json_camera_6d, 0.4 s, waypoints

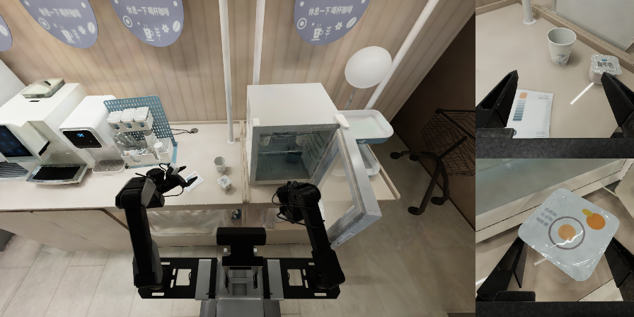R 304 177 1059, 40 -34 85, 90 34 -29, 79. L -247 73 984, 64 -39 66, 75 50 -44, 90. Camera 965, -2 -64 -77
{"right": {"position": [0.304, 0.177, 1.059], "rotation": [0.187, -0.879, -0.439, 0.895, 0.336, -0.292], "gripper": 0.079}, "left": {"position": [-0.247, 0.073, 0.984], "rotation": [0.158, -0.772, -0.616, 0.749, 0.500, -0.435], "gripper": 0.090}}

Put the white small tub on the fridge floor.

{"right": {"position": [0.304, 0.177, 1.058], "rotation": [0.187, -0.880, -0.438, 0.896, 0.336, -0.292], "gripper": 0.080}, "left": {"position": [-0.246, 0.071, 0.981], "rotation": [0.157, -0.770, -0.618, 0.747, 0.502, -0.436], "gripper": 0.091}}
